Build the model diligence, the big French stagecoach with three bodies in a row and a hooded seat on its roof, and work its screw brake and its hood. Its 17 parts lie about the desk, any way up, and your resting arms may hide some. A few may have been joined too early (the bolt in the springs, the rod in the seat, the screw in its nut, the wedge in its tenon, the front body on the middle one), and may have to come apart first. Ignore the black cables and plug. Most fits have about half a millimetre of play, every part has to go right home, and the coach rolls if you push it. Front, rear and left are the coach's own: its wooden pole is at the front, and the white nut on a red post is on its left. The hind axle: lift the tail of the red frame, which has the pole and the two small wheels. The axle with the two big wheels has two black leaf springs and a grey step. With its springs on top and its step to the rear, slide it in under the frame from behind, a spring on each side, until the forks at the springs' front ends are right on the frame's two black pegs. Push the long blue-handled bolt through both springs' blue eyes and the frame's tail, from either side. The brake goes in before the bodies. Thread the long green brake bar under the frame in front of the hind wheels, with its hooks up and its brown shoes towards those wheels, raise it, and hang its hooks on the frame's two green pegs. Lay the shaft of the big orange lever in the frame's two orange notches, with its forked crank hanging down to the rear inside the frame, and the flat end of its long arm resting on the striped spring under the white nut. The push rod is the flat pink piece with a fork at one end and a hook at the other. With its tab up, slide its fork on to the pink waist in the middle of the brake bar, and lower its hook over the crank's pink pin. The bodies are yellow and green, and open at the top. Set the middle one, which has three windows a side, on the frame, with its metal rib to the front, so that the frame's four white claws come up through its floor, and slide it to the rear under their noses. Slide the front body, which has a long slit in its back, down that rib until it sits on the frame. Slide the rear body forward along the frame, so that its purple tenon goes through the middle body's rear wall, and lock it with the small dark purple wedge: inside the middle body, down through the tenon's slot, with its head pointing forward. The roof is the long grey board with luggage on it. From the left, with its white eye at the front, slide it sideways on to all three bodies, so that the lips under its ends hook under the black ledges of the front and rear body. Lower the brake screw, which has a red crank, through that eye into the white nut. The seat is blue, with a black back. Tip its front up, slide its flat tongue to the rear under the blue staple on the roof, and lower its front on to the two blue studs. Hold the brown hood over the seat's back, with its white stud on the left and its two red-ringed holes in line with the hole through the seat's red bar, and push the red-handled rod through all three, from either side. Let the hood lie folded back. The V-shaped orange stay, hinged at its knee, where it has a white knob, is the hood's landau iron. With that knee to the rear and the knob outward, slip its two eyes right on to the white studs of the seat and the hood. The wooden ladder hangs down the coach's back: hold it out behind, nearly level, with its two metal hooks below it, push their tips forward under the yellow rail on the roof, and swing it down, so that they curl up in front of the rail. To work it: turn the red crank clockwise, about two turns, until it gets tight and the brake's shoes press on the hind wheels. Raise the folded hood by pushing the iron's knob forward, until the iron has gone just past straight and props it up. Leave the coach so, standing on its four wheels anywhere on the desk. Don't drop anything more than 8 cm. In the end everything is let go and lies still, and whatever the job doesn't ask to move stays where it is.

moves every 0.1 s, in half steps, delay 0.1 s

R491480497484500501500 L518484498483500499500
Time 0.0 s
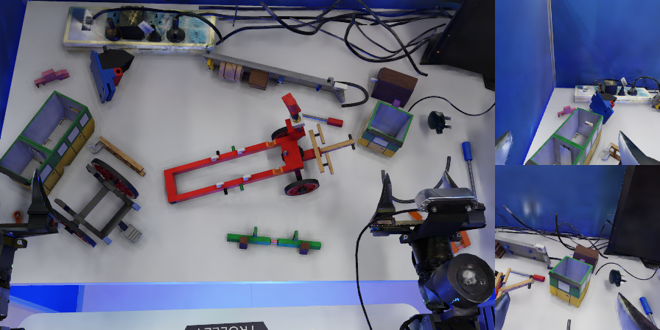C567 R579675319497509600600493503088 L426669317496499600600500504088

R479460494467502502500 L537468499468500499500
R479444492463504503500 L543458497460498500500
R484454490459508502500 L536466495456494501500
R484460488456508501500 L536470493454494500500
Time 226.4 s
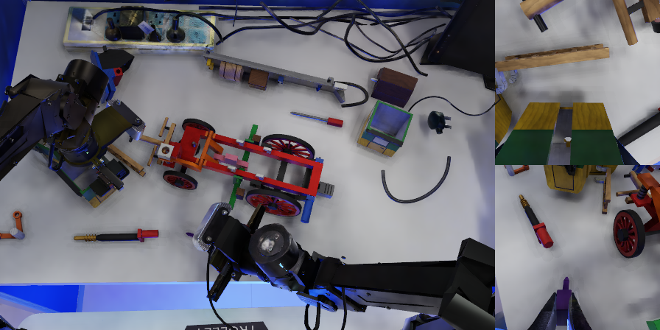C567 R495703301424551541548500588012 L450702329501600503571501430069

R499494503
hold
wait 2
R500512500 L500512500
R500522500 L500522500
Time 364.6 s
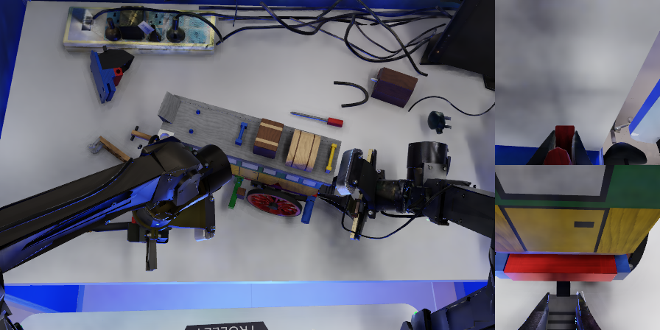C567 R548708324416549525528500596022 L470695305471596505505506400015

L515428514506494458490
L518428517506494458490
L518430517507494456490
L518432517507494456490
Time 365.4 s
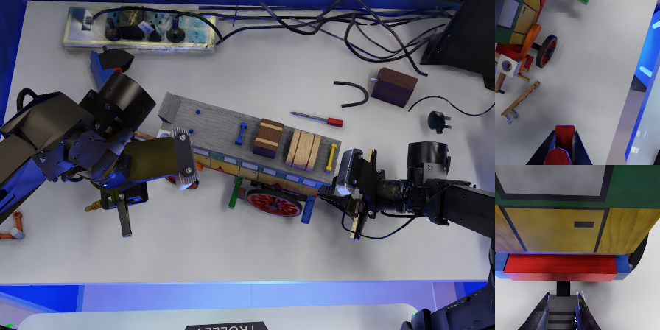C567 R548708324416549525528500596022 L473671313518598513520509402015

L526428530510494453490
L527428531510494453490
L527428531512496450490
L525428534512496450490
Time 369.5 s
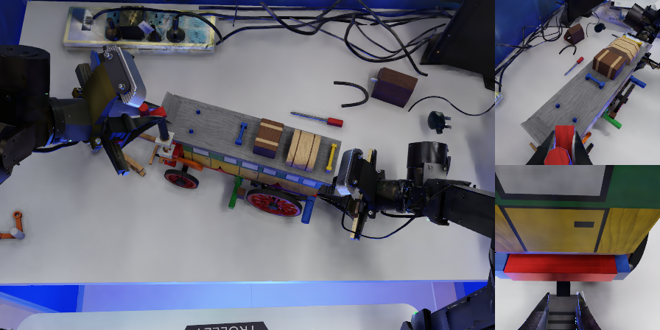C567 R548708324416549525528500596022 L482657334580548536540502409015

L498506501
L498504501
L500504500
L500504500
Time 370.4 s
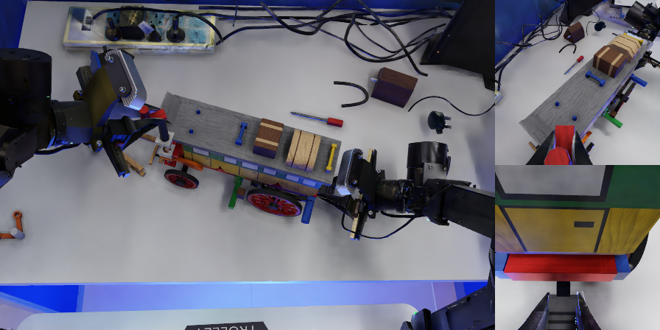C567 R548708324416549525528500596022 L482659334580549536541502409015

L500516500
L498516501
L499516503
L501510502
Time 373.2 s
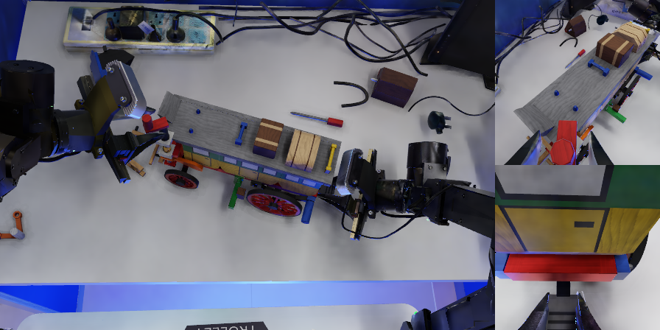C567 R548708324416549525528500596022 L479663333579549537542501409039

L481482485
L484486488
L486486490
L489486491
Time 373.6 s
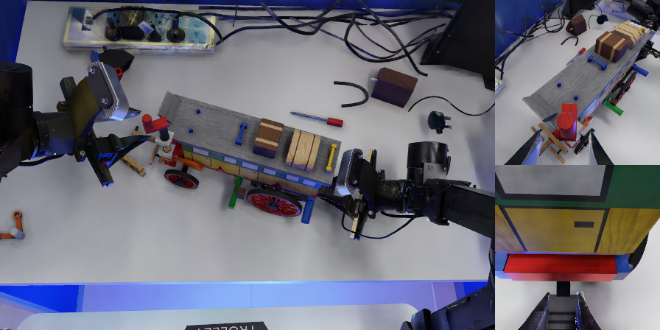C567 R548708324416549525528500596022 L475661332579549537542501409039

L491486492
L491488492
L491488490
L494490494
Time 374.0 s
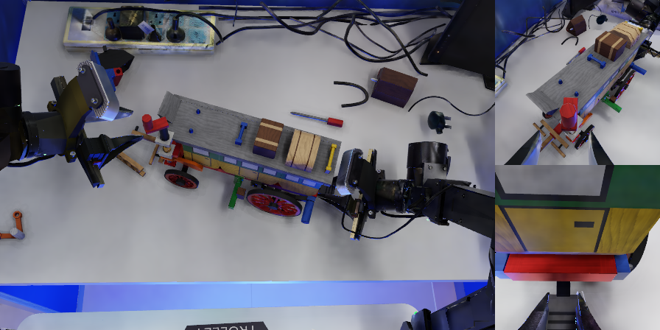C567 R548708324416549525528500596022 L473659331579549537542502409039

L499492496
L501494497
L503496497
L503494497
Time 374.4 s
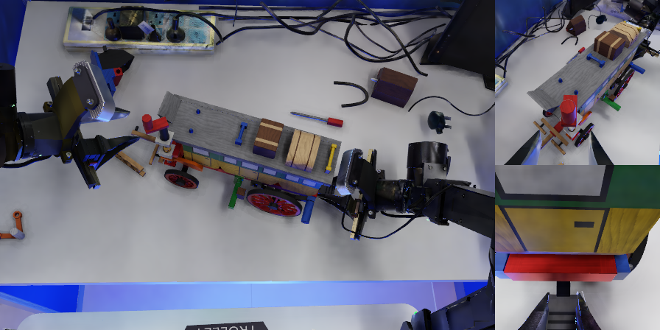C567 R548708324416549525528500596022 L472659330579549537542502409039

L502496499
hold
hold
hold
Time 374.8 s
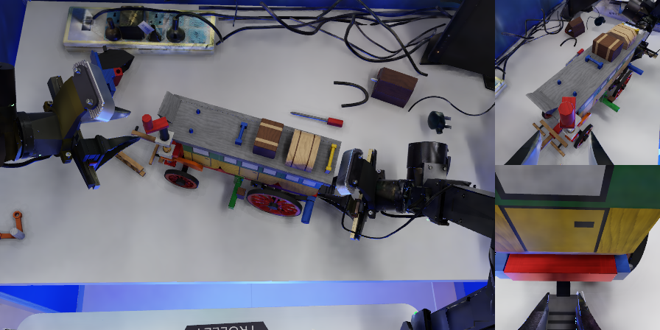C567 R548708324416549525528500596022 L473658330579548536541502409039

L497460511494494502505
L495420523487488506505
L491428530478480511500
L488462529468474512500
L485490532464468513500
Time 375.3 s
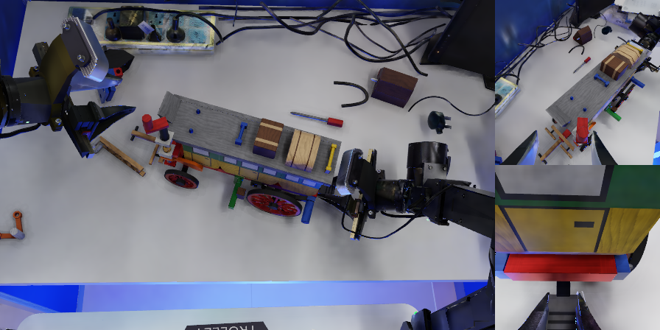C567 R548708324416549525528500596022 L472643336574555539549496413044

L484492535467466515500
L482500537469466516500
L482506535469466516500
L479514534471466515500
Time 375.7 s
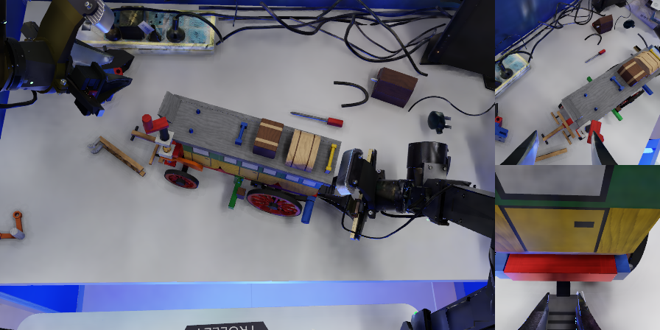C567 R548708324416549525528500596022 L470641343561568541565486425044

L479516532474464517500
L479522532476464518500
L479524532476462518500
L477530532478462517500
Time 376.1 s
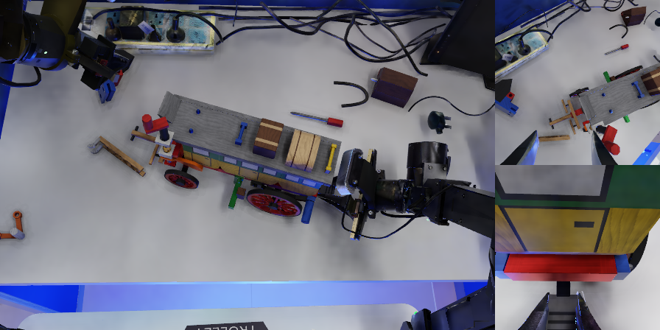C567 R548708324416549525528500596022 L467643350546579542580484443044

L474532531481462519500
L474536529481460519500
L474538529483460520500
L473542527486460521500
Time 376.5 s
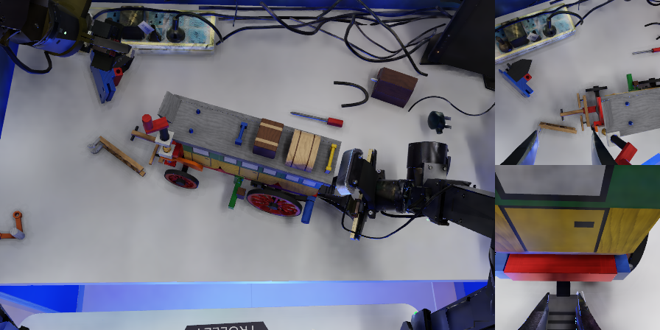C567 R548708324416549525528500596022 L463648356528587541592487464044

L473544527488460521500
L473548527492460521500
L473552527493460523500
L473556527497460524500
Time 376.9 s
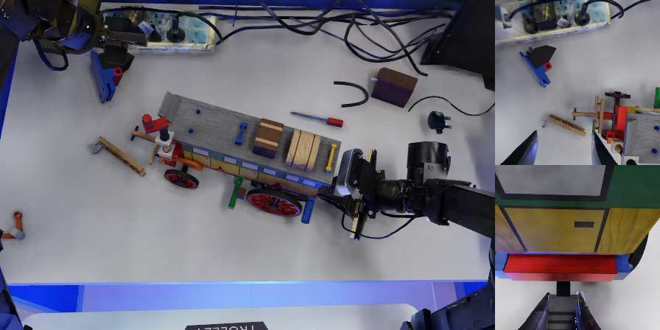C567 R548708324416549525528500596022 L460657361508592539599497486044

L471560528499458523500
L474562529503460524500
L474568531504460526500
L475570529506462525500
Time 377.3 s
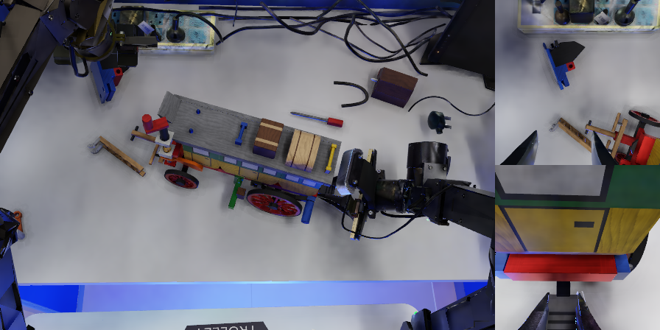C567 R548708324416549525528500596022 L457669365487592537599511508044

L476572524510466524500
L479554519510474520500
L483554518512476519500
L483560518512476519500
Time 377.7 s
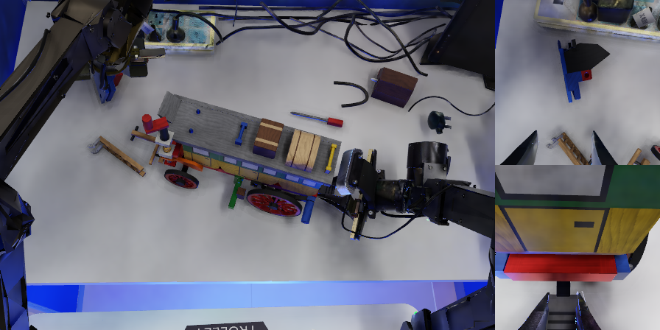C567 R548708324416549525528500596022 L455681368473589536595520523044

L484564516510478520500
L487538512509484514500
L487528511507490510500
L488528508507492510500
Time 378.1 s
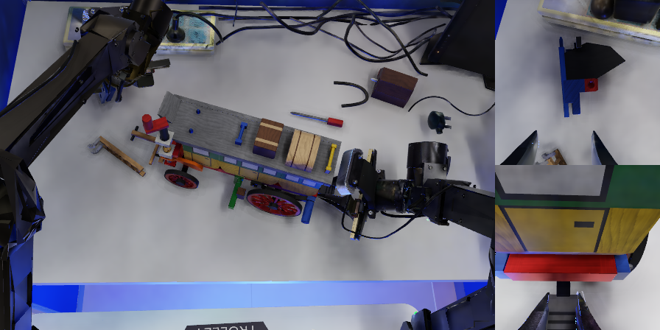C567 R548708324416549525528500596022 L454692370463586537591525533044

L487534504506492511500
L489528504505494509500
L489520506505494509500
L489516506505494509500
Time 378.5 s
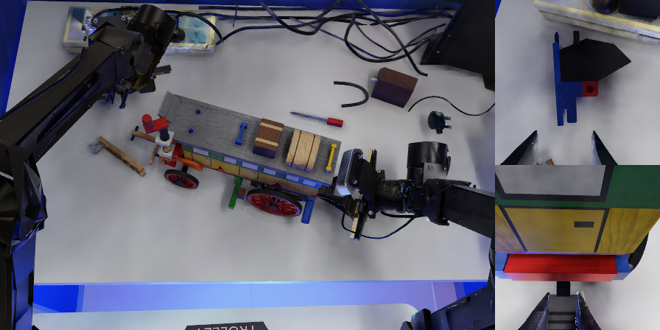C567 R548708324416549525528500596022 L453697371461585537590526535044

L488516502503496510500
L490514501502496508500
L490514501502496508500
L490514501503496510500
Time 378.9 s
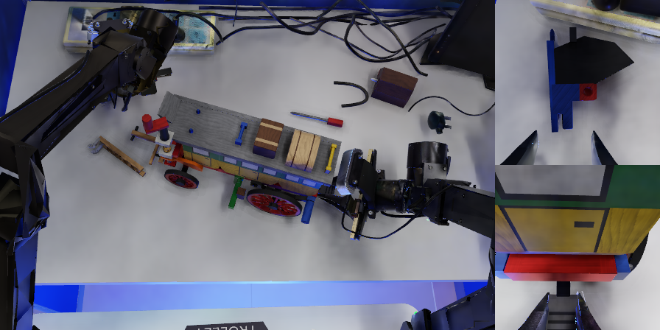C567 R548708324416549525528500596022 L453701371461584537589526536044

L489508499503496510500
L489502499502496508500
L490498501502496508500
L490498501502496508500
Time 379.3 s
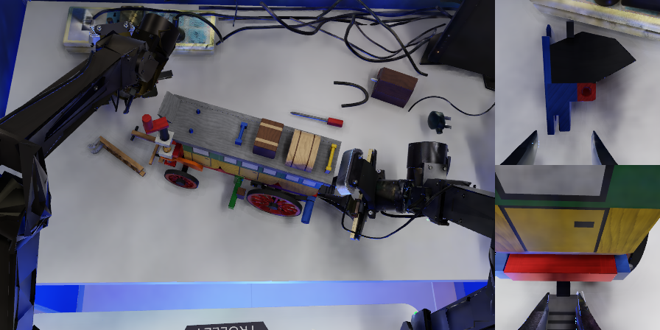C567 R548708324416549525528500596022 L453702371460584537589527537044

L489498499502498508500
L487498500502498508500
L491498499
L496496501
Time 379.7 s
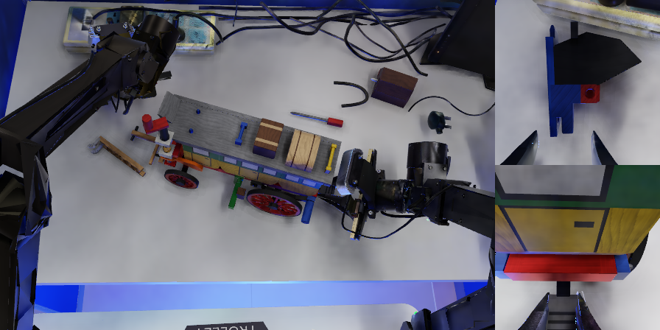C567 R548708324416549525528500596022 L452702371457583537588529537044

hold
hold
hold
L493512504
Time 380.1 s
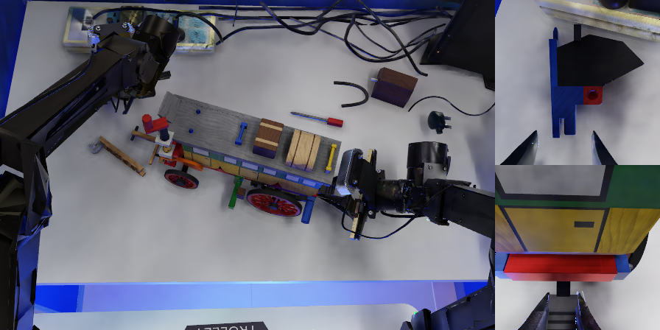C567 R548708324416549525528500596022 L452702371457582537588529538044

L487524511
L485528513
L485528513501500502500
L488526510
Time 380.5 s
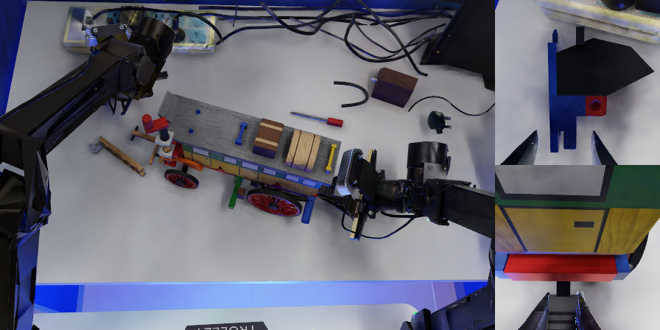C567 R548708324416549525528500596022 L449706373456582538587529539044

L494516506
L494514506
L492516507
L489518506
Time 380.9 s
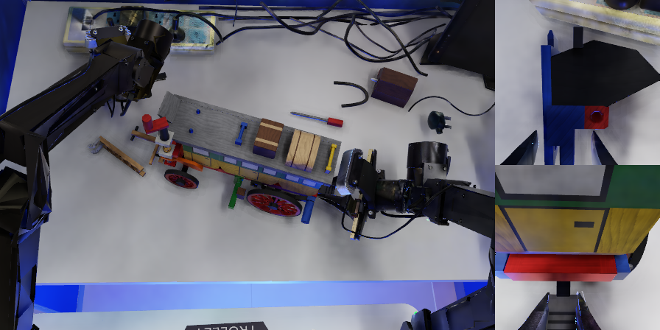C567 R548708324416549525528500596022 L449708374456581538588529539044

L491518505
L494518506
L495514504
L496510501
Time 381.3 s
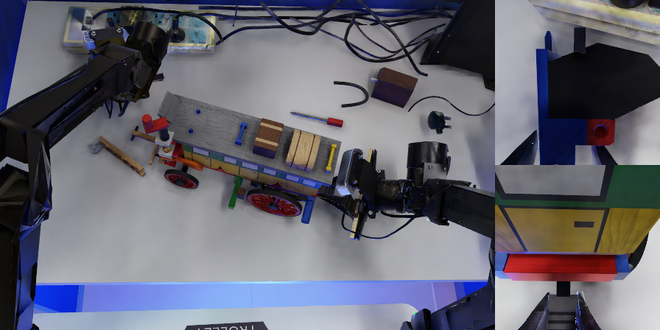C567 R548708324416549525528500596022 L448710375456581538587529539044

L498506501
L500506500
L500506500
L500504500
hold
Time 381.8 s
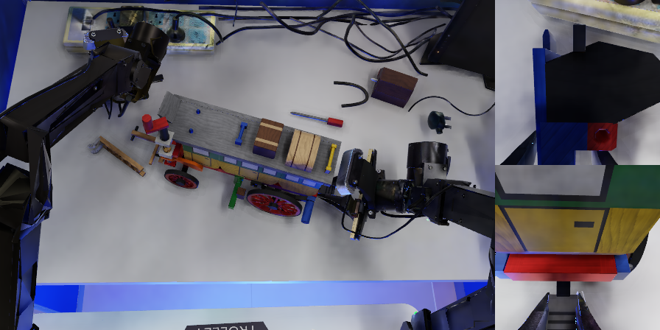C567 R548708324416549525528500596022 L447711375456581538587530539044

hold
L502502499499502498460
L502502499499502498460
L500500500500500500471
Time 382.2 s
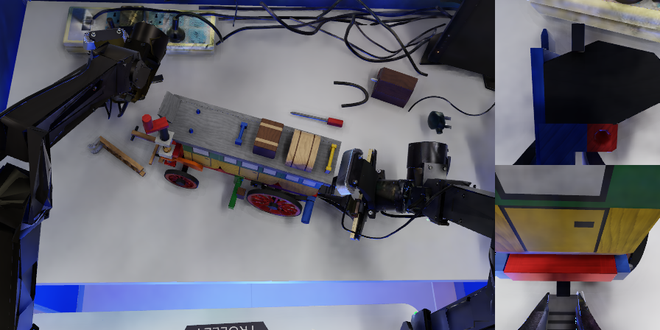C567 R548708324416549525528500596022 L447711375456582538588529538019

L500500500500500500481
L499500498500500500481
L500500500500500500481
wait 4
R500500500500500500514
R500500500500500500513
R501500502499500498510
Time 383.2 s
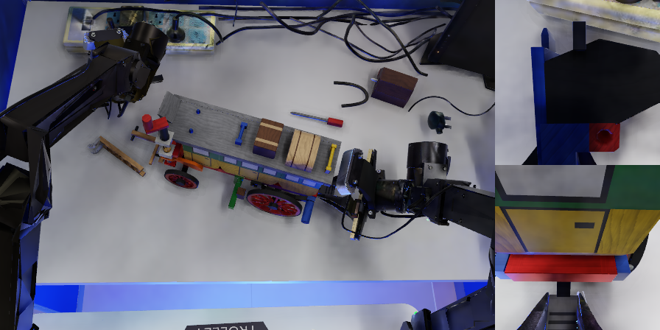C567 R547707324415547524527500596033 L447711375456582538588529538020

R505506503
R506506505
R506506505
R521496500
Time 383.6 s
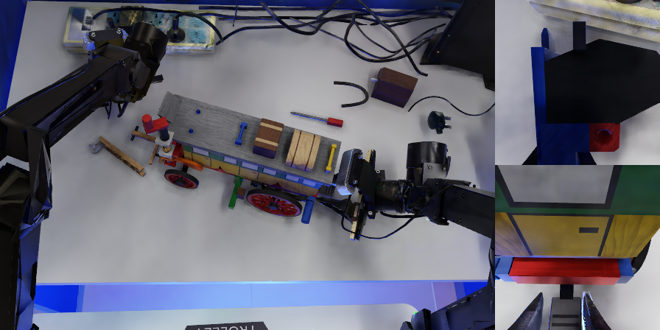C567 R548708324416549524528500596034 L447711375456582538588529538020

R530486495
R531484490
R521484487
R515486489
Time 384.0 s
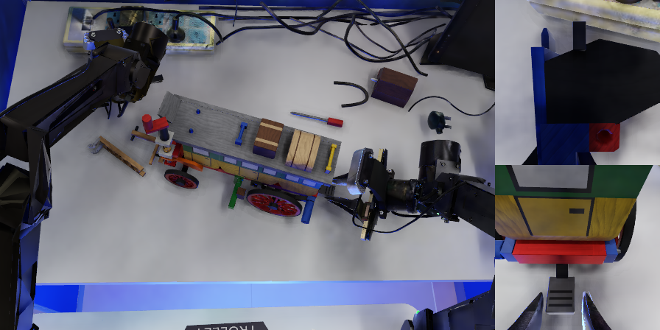C567 R553705323418551525529500596034 L447711375456582538588529538020

R512486492
R510488493
R510488493
R510488493
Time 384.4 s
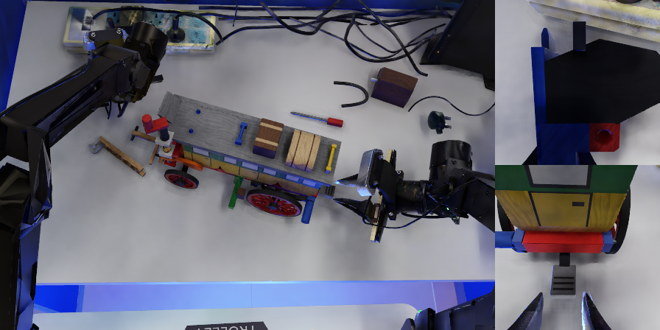C567 R556704322417551525528500596034 L447711375456582538588529538020

R509486495
R503490497
R499494496
R497494497
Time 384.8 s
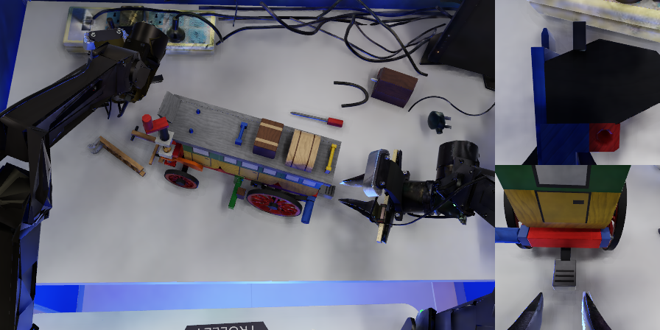C567 R557703322417551524528499596034 L447711375456582538588529538020

R497494499
R497496499
R497496499
hold
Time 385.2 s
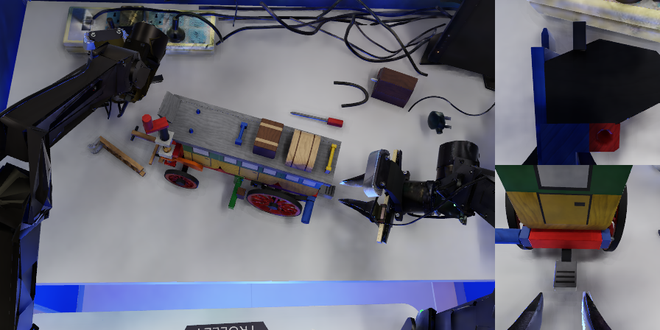C567 R557702321417550525528499596034 L447711375456582538588529538020

hold
hold
hold
R499462490513490502540 L499470498
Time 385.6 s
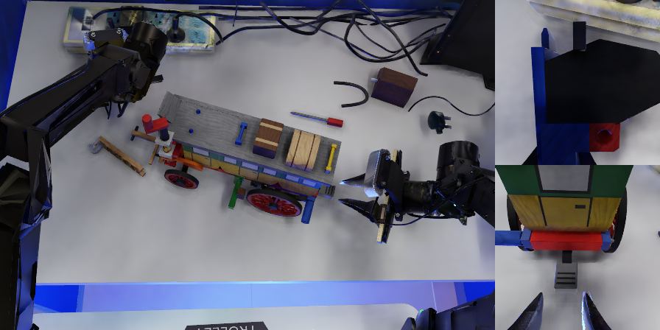C567 R557702321417550524528500596034 L447711375456582538588529538020

R495422478526482502540 L499440498
R489400472532476502528 L510418491501502497490
R486404469532474502509 L519408486506502492490
R484412469532474502500 L533404471504510480490
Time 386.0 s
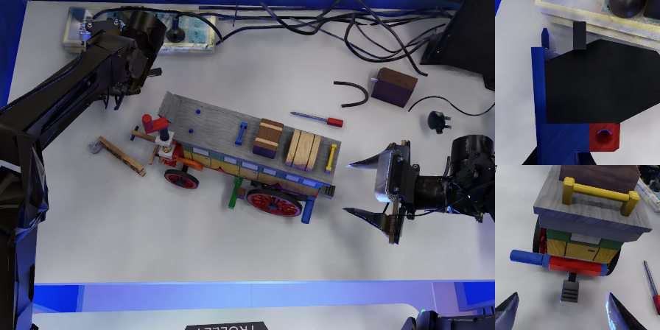C567 R556686318413544523515481597075 L449700373459583537589528536020

R482416468532474502500 L540398462503514470490
R476424470534474502500 L542392453504516467490
R471432469534474502500 L544394446503516470490
R471448475530478501500 L538412448502516474490
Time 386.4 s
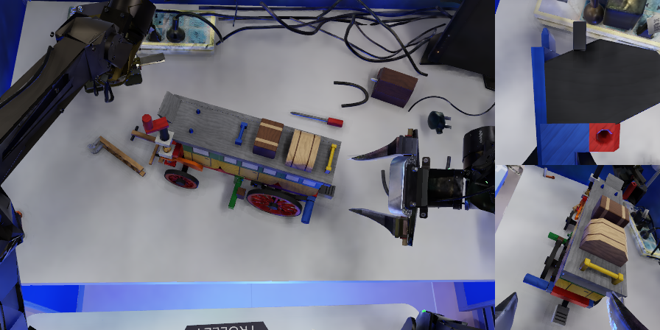C567 R552671313409539518500459591075 L457681365480589542595508529020

R471462480523482501500 L532428454502514479490
R472470484521482500500 L527434458502512480490
R482480491513488500500 L518456471500508487490
R481484491513490502500 L518454469502510487490
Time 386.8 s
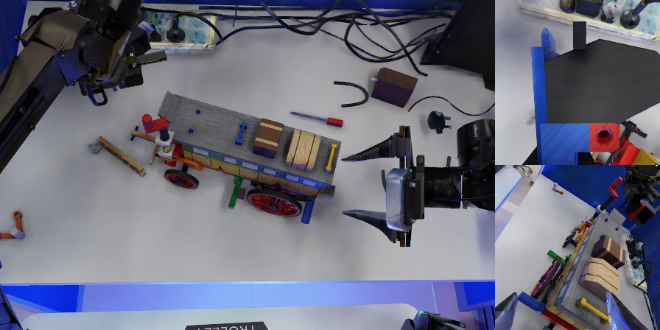C567 R547665310408536513491447584075 L462670357495591542597496522020

R473484488517488501500 L520446462503512484490
R467480487521486502500 L524434450504514480490
R479488492513490500500 L519454467504510486490
R475494493513490500500 L516458465502510487490
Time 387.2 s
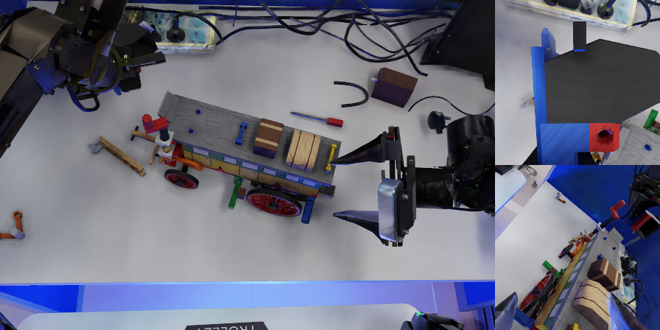C567 R542662308406534509484437576075 L465661350506590543598486515020

R466496492517488501500 L518454457502512485490
R460494492521486502500 L521440445503514482490
R476496497513492500500 L516456464502510487490
R474498498513492500500 L515462462502510487490
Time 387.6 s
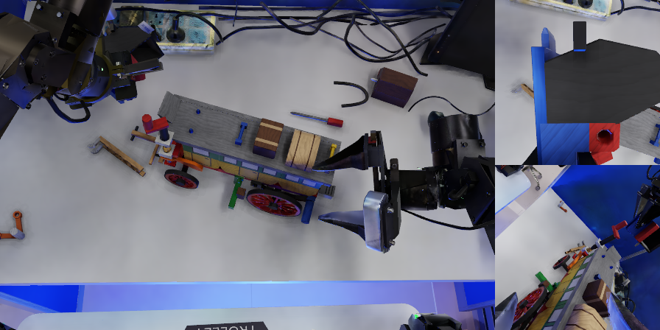C567 R536661306406532504479429567075 L468653342517589542597477509020

R462502493516490499500 L516458451502512485490
R456502493521488500500 L519446440503516482490
R473504502514494498500 L515462460502512487490
R471506503514494498500 L515466460502512487490
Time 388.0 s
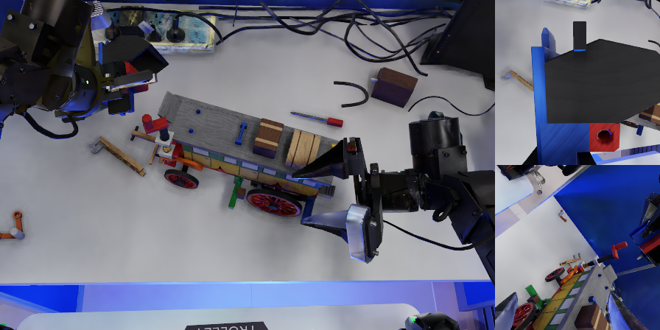C567 R529660304405531500475422557075 L470646333527587540595469503020

R461508497518492497500 L515460449502514485490
R453508498522490497500 L517452434500518481490
R470504505516496499500 L513466456500514487490
R488504510508500498500 L513468454500514487490
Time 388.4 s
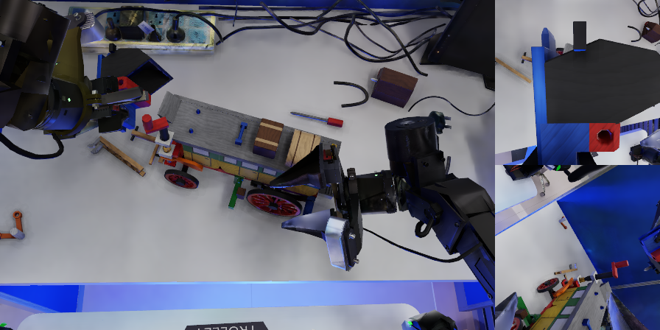C567 R522661301405531495471417547075 L472640323537585537592461496020

R499504509 L514466443502516485490
R500504508 L515458428502518480490
R500502508503504497500 L512470452502514485490
R500500508504504499500 L511476455498514486490
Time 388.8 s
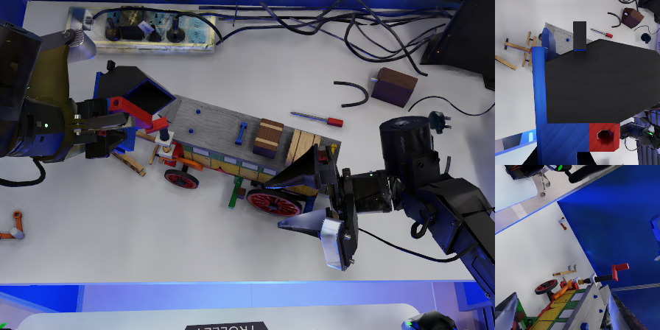C567 R522662302405531495470417547075 L473634312547581534588454489020

R500500506 L512474444498518486490
L513466427498522482490
L511474448500516485490
L511478448500518485490
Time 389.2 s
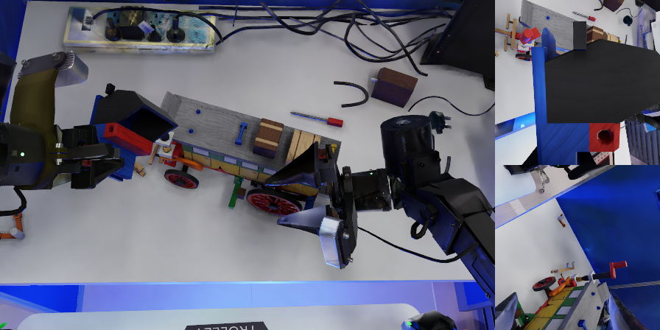C567 R522662303405532497471416546075 L474630303555578528583448483020

L512478438500520485490
L513472422497526482490
L511480448498518486490
L513486450496522487490
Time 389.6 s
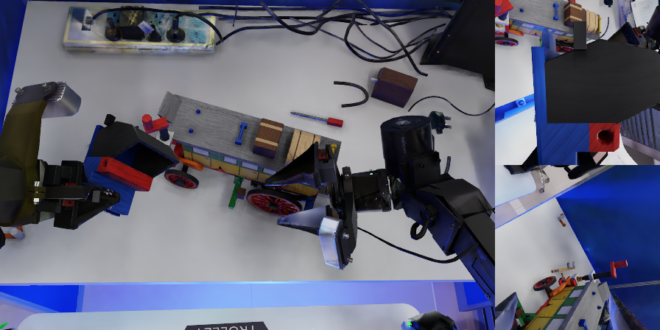C567 R522662303405532497471416546075 L475626291564574519576440474020

L516488436495528485490
L516488436493528485490
L527508454489530491490
L543530470486536496490
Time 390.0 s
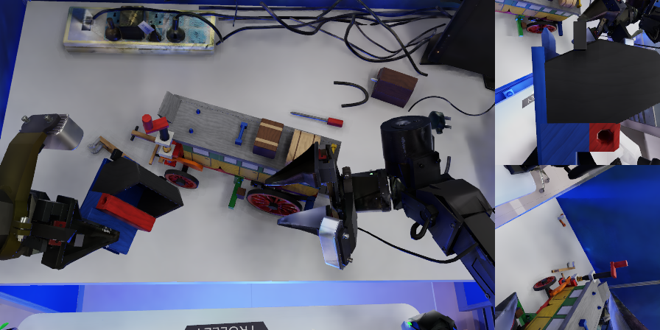C567 R522662303405532497471416546075 L477626281570571506568435466020

L549546495485530500490
L548548519490522503490
L547548529494518506490
L533528519498512501490
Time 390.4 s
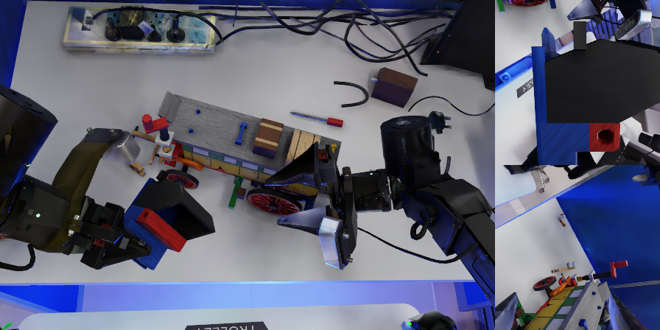C567 R522662303405532497471416546075 L485637282565575488567436463020

L527532521499508503490
L529542526500508506490
L536558535497510511490
L524536524500508506490
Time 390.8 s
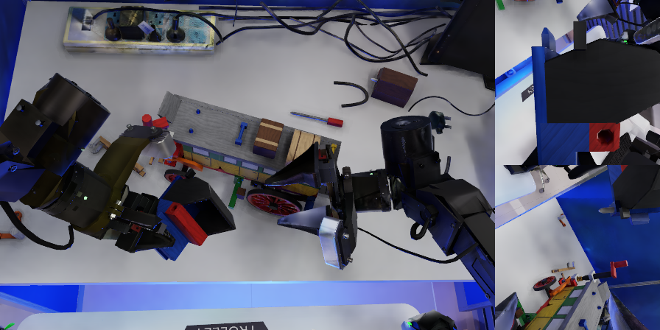C567 R522662303405532497471416546075 L489647287559579483570440462020

L521536521499506504490
L524548522500508506490
L527560527499508511490
L521540521500506506490
